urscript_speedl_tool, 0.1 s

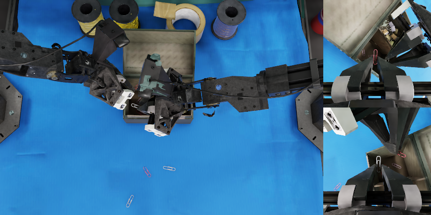R -33 680 161, -69 72 4, 21 15 96, 7. L -61 659 200, 61 79 2, 57 -42 -71, 6. Camera 781, 2 97 23, 100 -2 0

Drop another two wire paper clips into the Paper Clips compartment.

speedl(in_tool([-0.005, 0.002, 0.001, 0.00, 0.00, 0.00]), a=5) # right
rq_move(255) # right
speedl(in_tool([0.005, -0.001, -0.002, -0.01, -0.01, 0.02]), a=5) # left
rq_move(255) # left
